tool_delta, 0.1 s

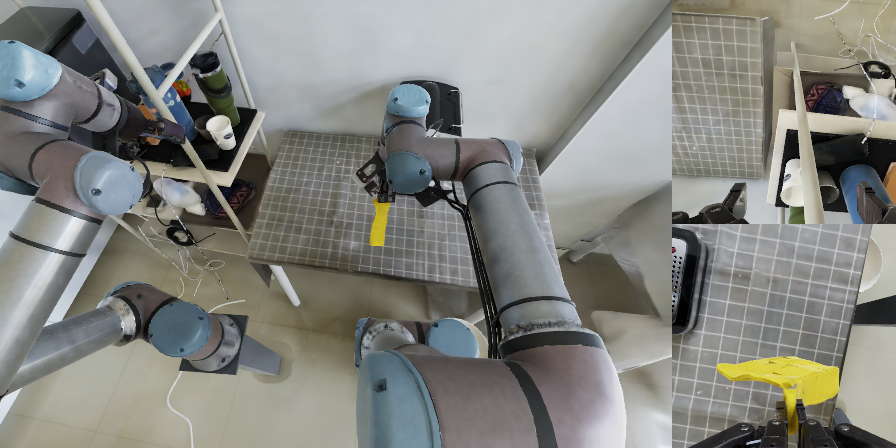R 100 679 463, -7 100 0, 2 0 -100, 9. L -412 496 514, 4 87 49, -100 0 8, 88. Camera 930, -3 87 49, 100 4 0

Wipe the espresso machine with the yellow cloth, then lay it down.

R379514516500506508491 L500500500500500500501
